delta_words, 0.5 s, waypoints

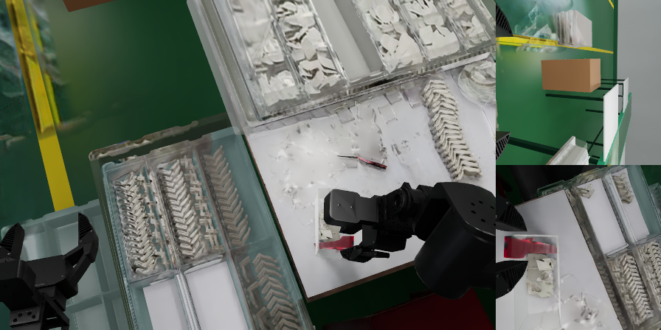R 185 895 233, -29 96 1, 7 1 100, 33. L -320 782 249, -16 28 95, 98 -2 17, 94. Camera 969, 0 92 40, 100 0 0

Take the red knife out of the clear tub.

R down 1 away 1 tipaway 0 close 33
